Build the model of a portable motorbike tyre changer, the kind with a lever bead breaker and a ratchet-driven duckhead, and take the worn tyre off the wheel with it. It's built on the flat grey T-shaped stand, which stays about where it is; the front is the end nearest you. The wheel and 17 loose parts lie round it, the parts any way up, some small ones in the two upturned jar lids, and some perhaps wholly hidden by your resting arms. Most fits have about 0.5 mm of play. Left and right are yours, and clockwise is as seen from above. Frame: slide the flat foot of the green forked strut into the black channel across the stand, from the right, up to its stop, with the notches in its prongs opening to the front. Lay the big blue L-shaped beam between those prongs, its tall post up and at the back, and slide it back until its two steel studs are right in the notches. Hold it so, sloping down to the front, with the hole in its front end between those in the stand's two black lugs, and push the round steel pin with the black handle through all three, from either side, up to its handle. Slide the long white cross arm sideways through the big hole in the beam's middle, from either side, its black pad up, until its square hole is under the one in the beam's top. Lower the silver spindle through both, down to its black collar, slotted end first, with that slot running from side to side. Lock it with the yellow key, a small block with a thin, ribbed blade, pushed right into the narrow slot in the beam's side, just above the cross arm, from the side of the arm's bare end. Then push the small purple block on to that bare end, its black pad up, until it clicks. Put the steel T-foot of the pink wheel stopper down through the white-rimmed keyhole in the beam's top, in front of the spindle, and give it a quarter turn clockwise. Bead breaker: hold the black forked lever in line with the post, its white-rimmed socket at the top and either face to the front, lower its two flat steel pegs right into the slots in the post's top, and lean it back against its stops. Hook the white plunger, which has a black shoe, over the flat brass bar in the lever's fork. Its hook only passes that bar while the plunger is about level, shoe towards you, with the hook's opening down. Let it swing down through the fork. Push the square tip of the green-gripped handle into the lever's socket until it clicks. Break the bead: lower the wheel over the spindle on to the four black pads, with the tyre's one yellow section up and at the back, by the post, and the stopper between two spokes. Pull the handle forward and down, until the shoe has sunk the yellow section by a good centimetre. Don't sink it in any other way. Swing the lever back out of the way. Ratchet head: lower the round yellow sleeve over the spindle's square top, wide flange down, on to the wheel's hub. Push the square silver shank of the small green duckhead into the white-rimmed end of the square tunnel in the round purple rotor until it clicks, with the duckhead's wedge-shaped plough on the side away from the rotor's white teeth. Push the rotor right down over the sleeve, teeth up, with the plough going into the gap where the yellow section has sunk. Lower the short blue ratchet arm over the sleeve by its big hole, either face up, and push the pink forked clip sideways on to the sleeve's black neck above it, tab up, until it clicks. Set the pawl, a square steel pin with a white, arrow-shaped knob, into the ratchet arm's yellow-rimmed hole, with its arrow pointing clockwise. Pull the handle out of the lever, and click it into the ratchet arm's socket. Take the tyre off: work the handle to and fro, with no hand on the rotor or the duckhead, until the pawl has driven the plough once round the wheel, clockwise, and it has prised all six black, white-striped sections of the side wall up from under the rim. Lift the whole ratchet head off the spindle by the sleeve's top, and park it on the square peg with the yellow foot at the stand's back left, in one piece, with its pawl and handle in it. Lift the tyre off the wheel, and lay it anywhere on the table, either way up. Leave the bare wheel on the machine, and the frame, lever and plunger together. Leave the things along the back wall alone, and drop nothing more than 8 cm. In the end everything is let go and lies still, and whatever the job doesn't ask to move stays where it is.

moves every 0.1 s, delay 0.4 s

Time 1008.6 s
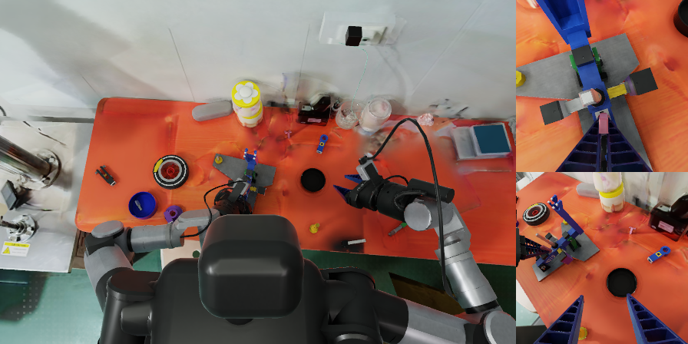C572 R561750325441563551574516565049e614694227 L488796326532575558584507446008e403733274

L500499501501517503493
L500499501501517504493
L501500501501518504493
L501500501501518504493
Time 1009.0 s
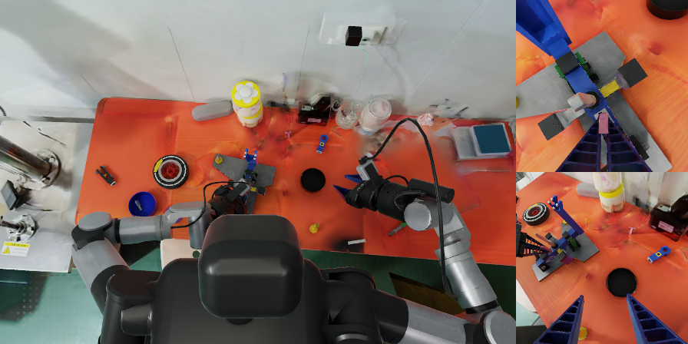C572 R561750325441563551574516565049e614694227 L488796326542576550567512426008e398725278

L500499501501517503493
L500499501501517503493
L500500501501517504493
L500500501501517504493
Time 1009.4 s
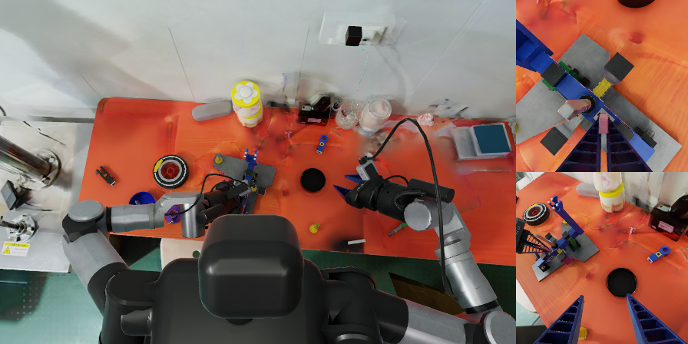C572 R561750325441563551574516565049e614694227 L488796326549577540547515413008e395717283

L500500501501517504493
L500500501501517504493
L500500501501518503493e513478514
L500500501502518503493e514481513
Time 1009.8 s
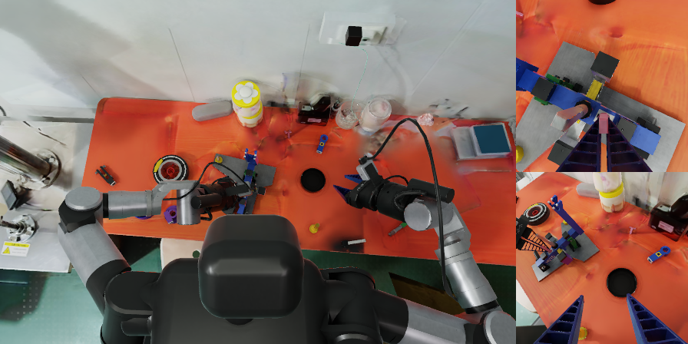C572 R561750325441563551574516565049e614694227 L488796326554580526520518404007e397706291

L500500501502517504494
L500500501501517504494
L500500501500509502493
Le499505499
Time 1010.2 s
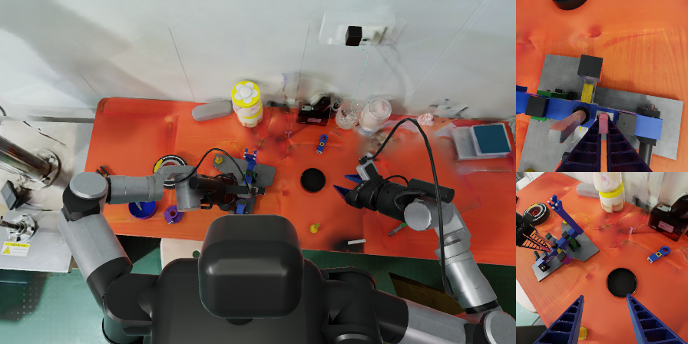C572 R561750325441563551574516565049e614694227 L488796326555583513493520402007e401697297

Le497506498
hold
hold
hold
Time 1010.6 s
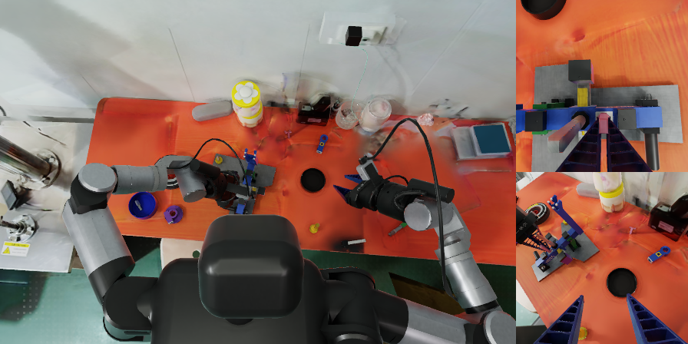C572 R561750325441563551574516565049e614694227 L488796326553585504474520405007e406692300

hold
hold
L501500501500500500514
L501500501500500500509
L501500500501500500506
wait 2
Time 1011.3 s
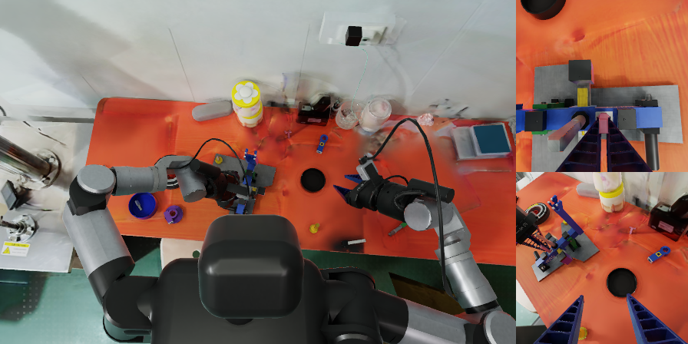C572 R561750325441563551574516565049e614694227 L488796326553585504475520405008e405694300

hold
hold
hold
hold
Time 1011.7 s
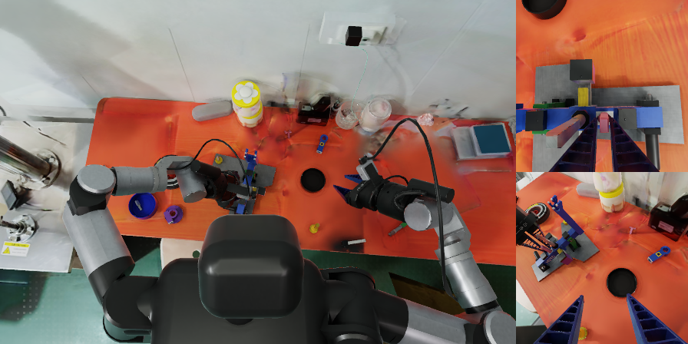C572 R561750325442563551574516565049e614694227 L488796326553585505475521405016e405694300

hold
L492486499
L483473499
L484460501499494500500
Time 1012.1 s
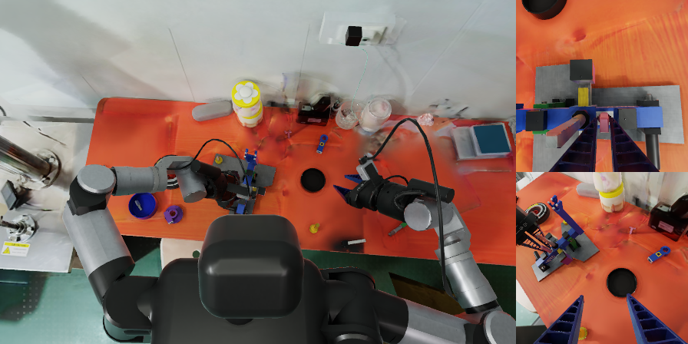C572 R561750325442563551574516565049e614694227 L488796326553585505475521405016e405693300

L491453500497489500500e479475487
L498446500498486500500e481475487
L500443500498483499500
L502465499499491499500
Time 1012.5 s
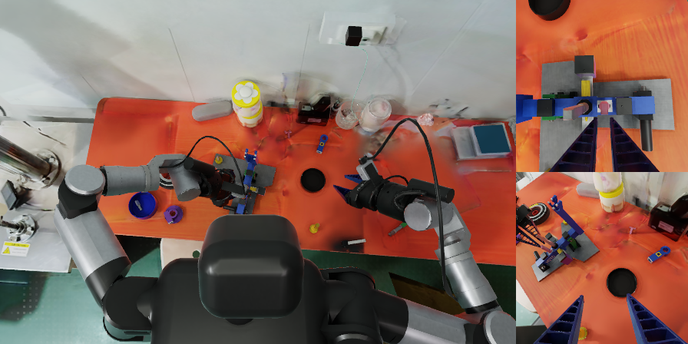C572 R561750325442563551574516565049e614694227 L484788326553585505477520405016e401688298

L500489500
L498501499
hold
hold
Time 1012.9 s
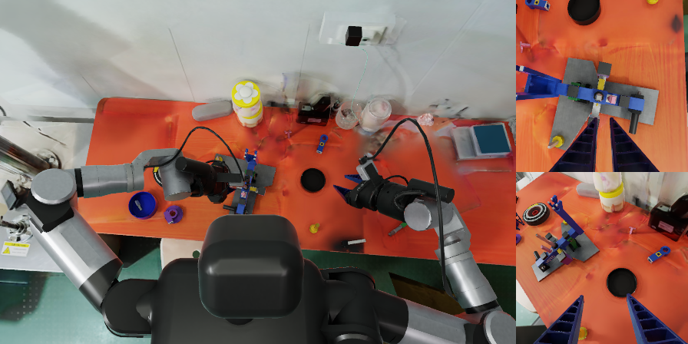C572 R561750325442563551574516565049e614694227 L483768326552585513497517401016e394678293

hold
L496502502499498501500e500500500
L489506509496492501500e499502499
L478512520493483501500e497504498
L465519528491474502500e495506497
L453525532489468503500e494507496
L442529534487462503500e494508496
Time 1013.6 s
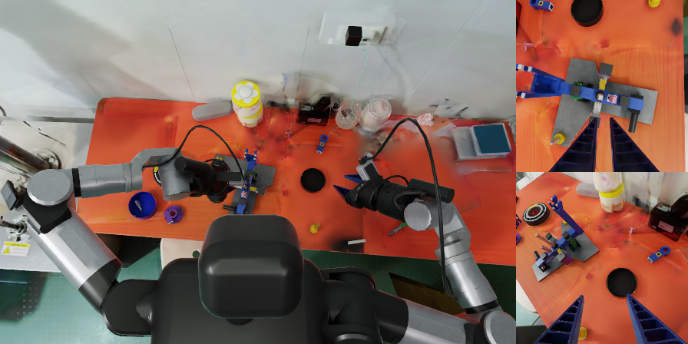C572 R561750325442563551574516565049e614694227 L482767326551585513500515401016e394677293

L431531534486457504500e493509495
L420532532487453504500e492510494
L412532527488450504500e491510493
L405531519488449504500e491510492
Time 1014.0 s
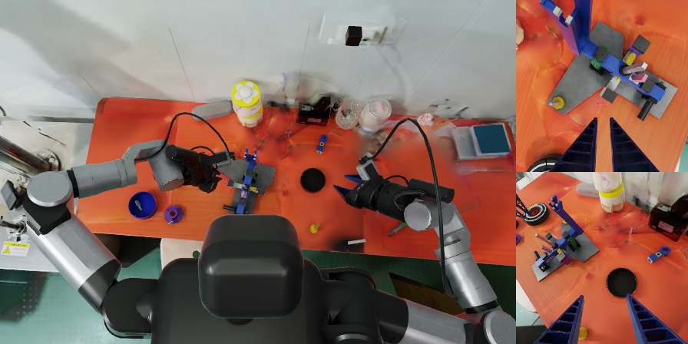C572 R561750325442563551574516565049e614694227 L467775337542589519539501408016e392679291

L403527512490450504500e492509492
L401523505492450505500e492508492
L404519498494452505500e492508492
L409514493496456505500e492508492
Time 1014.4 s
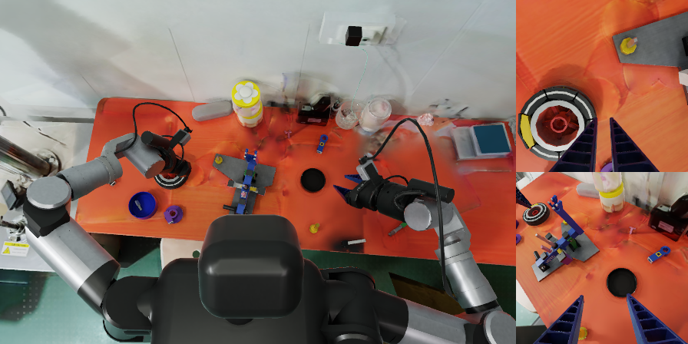C572 R561750325442563551574516565049e614694227 L434788348523594524589490455016e389683289

L416510489498460505500e493507492
L427506487499465505500e494505493
L441503487500472504500e496504495
L457500490500480503500e497503496
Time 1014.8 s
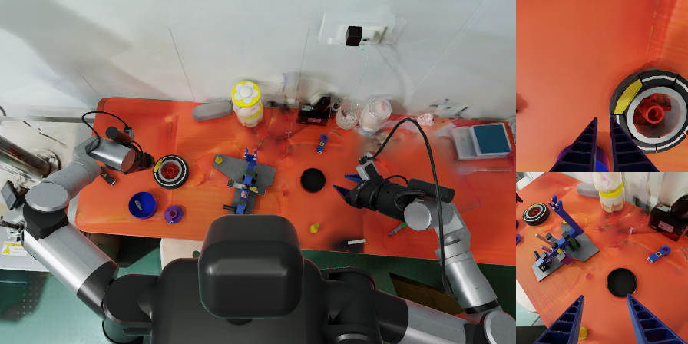C572 R561750325442563551574516565049e614694227 L395797349501598522596493526016e386686286

L473500493500488503500e498502497
L489500498500495501500e499501499
L498500500
hold
